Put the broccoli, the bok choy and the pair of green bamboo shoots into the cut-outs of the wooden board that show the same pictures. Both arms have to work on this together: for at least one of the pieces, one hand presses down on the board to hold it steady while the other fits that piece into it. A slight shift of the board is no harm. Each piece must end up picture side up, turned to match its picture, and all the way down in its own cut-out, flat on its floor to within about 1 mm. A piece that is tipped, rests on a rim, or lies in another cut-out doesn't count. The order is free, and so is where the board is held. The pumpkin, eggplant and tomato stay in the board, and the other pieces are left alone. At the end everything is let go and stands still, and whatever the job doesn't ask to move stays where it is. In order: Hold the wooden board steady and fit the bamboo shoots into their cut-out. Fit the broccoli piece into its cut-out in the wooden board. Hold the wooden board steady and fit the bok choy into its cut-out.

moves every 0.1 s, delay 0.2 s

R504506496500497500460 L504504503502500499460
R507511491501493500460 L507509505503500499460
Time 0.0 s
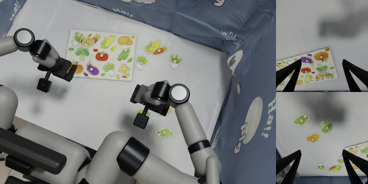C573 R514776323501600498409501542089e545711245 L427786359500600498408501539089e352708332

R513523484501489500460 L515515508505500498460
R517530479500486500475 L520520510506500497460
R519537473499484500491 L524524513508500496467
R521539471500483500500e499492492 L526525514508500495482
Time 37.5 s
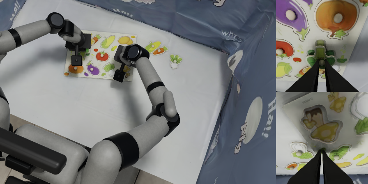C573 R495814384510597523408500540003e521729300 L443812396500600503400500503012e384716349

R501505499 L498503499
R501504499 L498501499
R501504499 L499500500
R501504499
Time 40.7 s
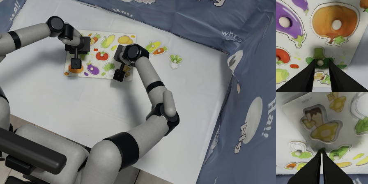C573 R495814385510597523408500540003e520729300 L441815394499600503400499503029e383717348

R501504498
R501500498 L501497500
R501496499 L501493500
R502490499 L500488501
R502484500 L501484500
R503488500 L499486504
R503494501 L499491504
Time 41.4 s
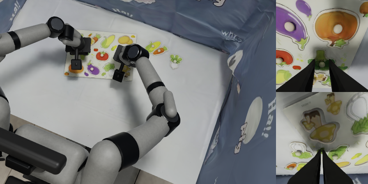C573 R494813384509597522408499540003e521728299 L442814392500600502400500503029e383717348

R503500499 L499496502
R503501499 L499497501
R503501499 L499497501
R503500499 L499497502
R502500499 L499497502
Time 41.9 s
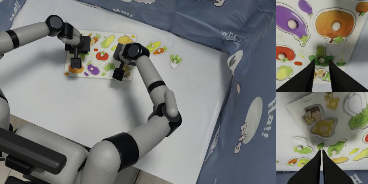C573 R495810384509597523408499540003e522727299 L442812393500600502400500503029e382715348

L500498502
hold
hold
hold
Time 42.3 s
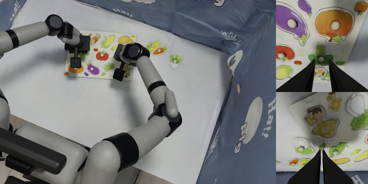C573 R495810384510597522409500540003e522727299 L442811393500600502400500503029e381715348

R502500500 L497493499502504500477
R505499499500502501500 L493487497504507500477
R510498498500504501527 L487484495507512499488
R514498498500506501527 L482485495510515498505
R517497498499507500516 L479490493510517498505
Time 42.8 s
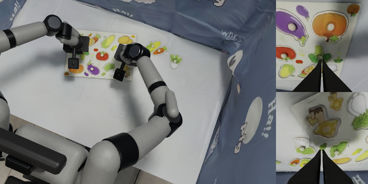C573 R496810383510597522409500542009e522727298 L440808392500600506400500510002e379712347

R518496498499508500500 L479494493510517498500
R517495500500508501500 L482501494508514498500
R516495500500507501500 L486506494506511498500
R514497500500506501500 L492508497504506498500
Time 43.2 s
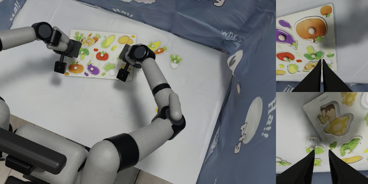C573 R503810381512597519414500551030e525726296 L433804389507598520406500535003e370706343

R510499500500505500500 L497509497501503498500
R506500501501503500500 L499509496
R503501501 L500508497
R501502502 L500506498
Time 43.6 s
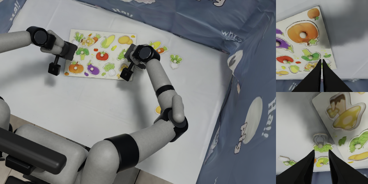C573 R507810381513598518417501556030e526725295 L431805389510597523408500540003e368705341

R501502502 L500506499
R499501502 L499505499
R499500502 L499504499
R499500503 L500503499
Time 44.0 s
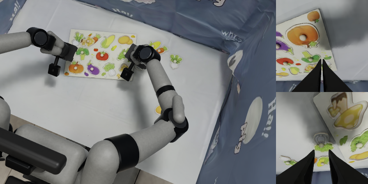C573 R507810381513597518418501557030e526725295 L431806389510597523408501540003e367705341

R500500503 L500504498
R500500502 L500504499
L500503499
hold
hold
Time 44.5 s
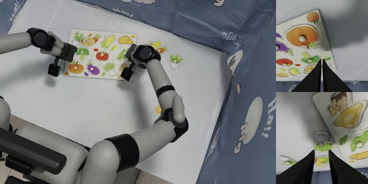C573 R508810381513597519418500557030e526725295 L430807389510597523408501540003e367706341

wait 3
R500501500499501500500 L500503500
R500503499 L500506500
R499503499 L500508500500501500500
R499503499 L500507500
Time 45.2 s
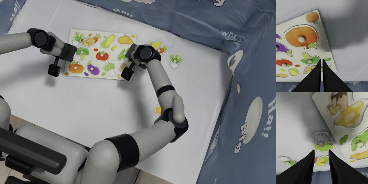C573 R508810381513597519418500557030e526726295 L430808389511597523408501540003e368706341

R500502499 L500506501
R500502499 L500505501
R500502500 L501504501
L502502501
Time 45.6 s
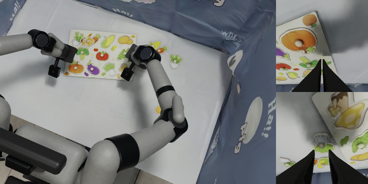C573 R508811381513598518418500558030e526726295 L430811389511597523409500541003e368708342

R499503500 L501502501
R499503500 L501502502
R499504500 L501503502
R499504500 L501504501
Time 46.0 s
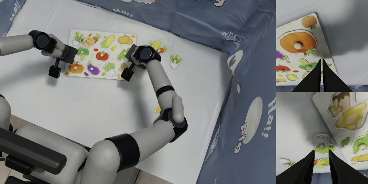C573 R508812381513598518418500558030e526726295 L430812389511597522409500541003e369709342

R499503500 L501502501
R499503500 L501502501
R499504500 L501502502
R499504500 L501502501
